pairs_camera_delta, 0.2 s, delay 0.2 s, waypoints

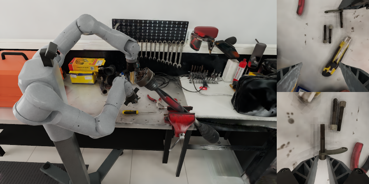R -16 70 1230, 35 44 83, 59 -79 17, 12. L -52 -94 1280, 0 81 59, -76 38 -53, 63. Camera 808, 0 -81 -59

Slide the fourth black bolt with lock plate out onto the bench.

R: position x=-2 y=+5 z=+6 rotation rx=-2.5 ry=-0.7 rz=+0.1 grip=-12 | L: position x=+0 y=+0 z=+0 rotation rx=+0.1 ry=+0.4 rz=+0.4 grip=+1
